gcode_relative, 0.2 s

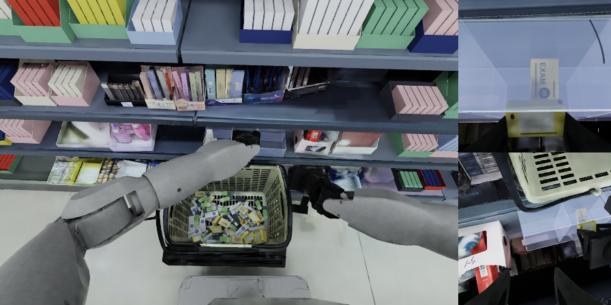R 477 -159 587, 69 13 -71, 7 97 24, 39. L 672 -6 502, 67 -5 -74, 8 100 0, 46. Base. Camera 160 61 1260, 50 0 -87, 0 -100 0

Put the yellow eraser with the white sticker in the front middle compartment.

T1 G91 G1 X0.0 Y0.0 Z0.0 A0.0 B0.0 C0.0 S40.7
T2 G91 G1 X2.5 Y-0.1 Z-4.4 A0.1 B0.5 C-0.1 S36.4
